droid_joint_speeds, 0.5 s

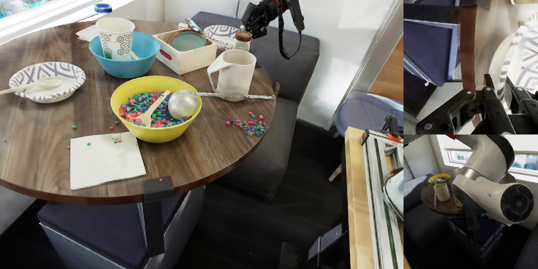R joints -36 34 -16 -100 61 104 -45, 533 -342 37, 46 61 -64, 40 50 77, 14. Camera 362 524 382, 21 -71 -67, -92 -37 10

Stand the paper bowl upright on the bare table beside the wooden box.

[0.00, 0.00, 0.00, 0.00, 0.00, 0.00, 0.00, 0.82]
